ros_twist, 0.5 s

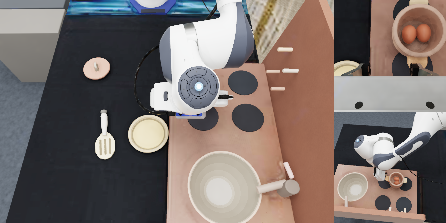R 605 135 136, -42 -1 -91, 0 100 0, 60. Camera 946 94 737, -46 -2 -89, -1 100 -2

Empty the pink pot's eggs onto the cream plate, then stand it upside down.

twist: {linear: {x: -0.005, y: 0.053, z: -0.003}, angular: {x: 0.00, y: 0.09, z: -0.03}}
gripper: {position: 0.060}
